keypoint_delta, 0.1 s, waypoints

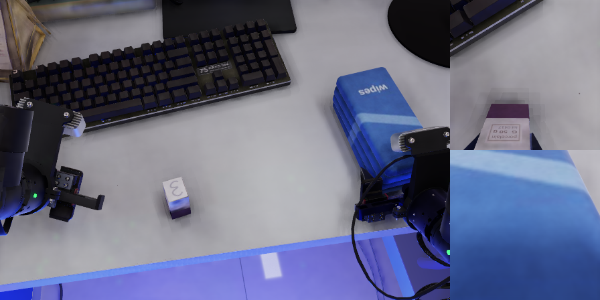R 237 599 357, -20 48 86, 97 1 22, 77. L -223 562 315, 4 83 55, 96 11 -24, 32. Camera 611, 0 84 55, 100 0 0

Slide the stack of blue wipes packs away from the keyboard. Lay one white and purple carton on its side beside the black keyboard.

R502500500498502503518498502 L496506495487469543498472528
